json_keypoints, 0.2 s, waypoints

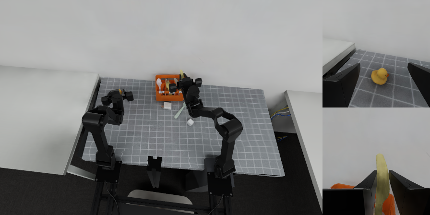R 493 -67 237, 97 26 4, 25 -96 10, 16. L 428 330 111, 91 30 -27, 32 -95 1, 75. Camera -154 29 1009, 48 1 -88, 7 -100 2
{"right": {"points": [376.7, -98.6, 232.6, 488.0, -50.2, 235.2, 497.1, -84.7, 238.7]}, "left": {"points": [318.8, 293.7, 143.8, 443.4, 285.1, 111.4, 413.5, 375.0, 110.9]}}

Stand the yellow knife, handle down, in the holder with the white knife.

{"right": {"points": [375.5, -98.3, 217.8, 487.6, -53.1, 220.4, 495.2, -81.7, 223.3]}, "left": {"points": [318.8, 293.5, 143.6, 443.4, 285.0, 111.3, 413.6, 374.7, 110.9]}}
